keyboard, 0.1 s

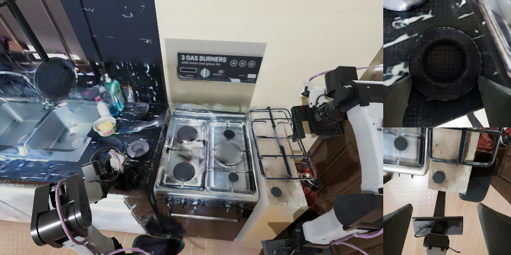R 373 515 418, -3 90 43, 100 1 6, 87. L -315 802 435, 37 55 75, 90 0 -44, 86. Camera 821, -2 74 68, 100 3 0

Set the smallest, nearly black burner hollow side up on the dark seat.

L> r11 w3 i2 x41
